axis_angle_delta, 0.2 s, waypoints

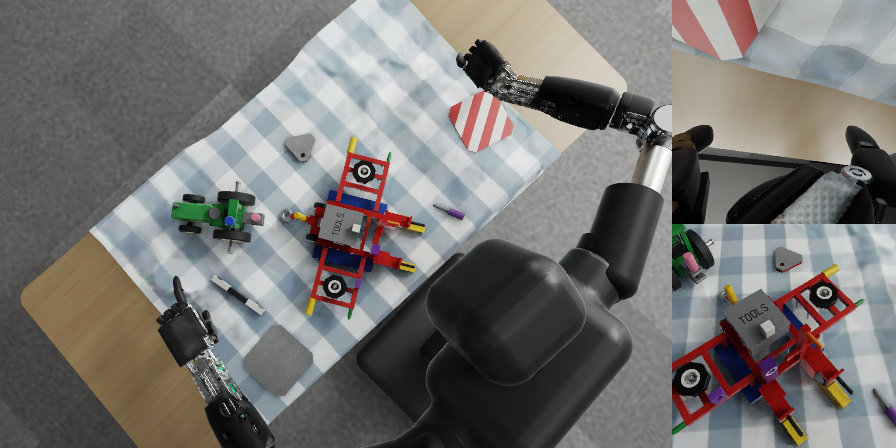R 395 -436 82, 18 -54 -82, 95 32 0, 97, tips 14 -14 143, -3 106 139, -2 40 81, -17 39 79, -33 39 78. L 464 350 121, 57 -41 -71, 72 -18 67, 96, tips 8 -12 144, 23 108 135, 14 40 79, 28 40 75, 44 41 72. Camera 292 112 1104, 7 -7 -99, -70 -72 0

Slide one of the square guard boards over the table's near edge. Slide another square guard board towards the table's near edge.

right position: 0.0 0.0 0.0; rotation: 0.85 -0.12 0.51 0.1
left position: -3.8 1.8 -2.4; rotation: 0.94 0.24 -0.26 20.7
